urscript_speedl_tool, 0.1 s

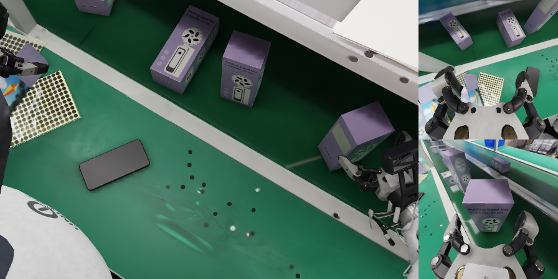R 308 822 263, -35 26 90, 93 0 37, 120. L -350 762 445, 60 59 53, 67 -2 -74, 120. Camera 963, 0 95 31, 100 0 0

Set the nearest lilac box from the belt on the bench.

speedl(in_tool([0.003, 0.009, 0.027, 0.00, 0.00, 0.00]), a=5) # right
rq_move(8) # right
speedl(in_tool([0.000, 0.000, 0.000, 0.00, 0.00, 0.00]), a=5) # left
rq_move(0) # left
